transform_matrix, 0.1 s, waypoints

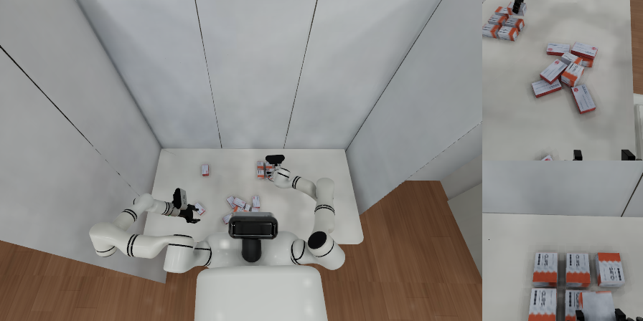R 511 -147 75, 50 2 -87, 4 -100 0, 38. L 241 266 159, 11 -53 -84, -98 -20 0, 49. Camera -159 16 1396, 50 2 -87, -1 -100 -2
right matrix: 0.865 0.044 0.499 0.511 0.039 -0.999 0.020 -0.147 0.500 0.002 -0.866 0.075; gripper: 0.038
left matrix: 0.171 -0.979 0.112 0.241 -0.823 -0.205 -0.529 0.266 0.541 -0.002 -0.841 0.159; gripper: 0.049

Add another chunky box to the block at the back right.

right matrix: 0.865 -0.013 0.502 0.524 -0.009 -1.000 -0.009 -0.178 0.502 0.004 -0.865 0.059; gripper: 0.022
left matrix: 0.182 -0.976 0.121 0.240 -0.818 -0.219 -0.532 0.267 0.546 -0.002 -0.838 0.158; gripper: 0.051
